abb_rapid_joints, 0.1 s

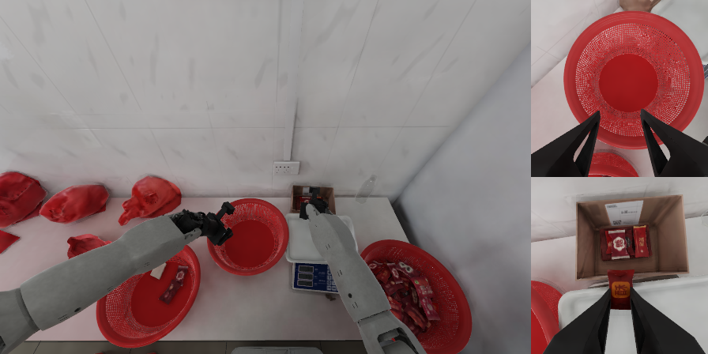R joints -11 -4 17 80 -42 -52 -42, 635 -137 128, 49 -8 -87, -16 -99 1, 27. L joints 30 60 -63 -103 52 41 4, 517 218 190, 35 -35 -87, -71 -71 0, 61. Torso joints -113. Base. Camera 159 61 912, 66 0 -75, 0 -100 0
T_ROB_R: MoveAbsJ [-10.6,-4.2,16.5,80.5,-42.1,-52.0,-42.1], vmax, fine, tool0;
T_ROB_R: g_MoveTo 27.3;
T_ROB_L: MoveAbsJ [30.0,59.7,-63.2,-102.5,52.2,40.8,4.0], vmax, fine, tool0;
T_ROB_L: g_MoveTo 60.6;
Set_torso [-112.6];
Set_base [0.0,0.0,0.0];

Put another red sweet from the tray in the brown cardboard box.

T_ROB_R: MoveAbsJ [-14.5,-6.1,18.4,76.0,-44.3,-51.9,-40.2], vmax, fine, tool0;
T_ROB_R: g_MoveTo 22.2;
T_ROB_L: g_MoveTo 60.7;
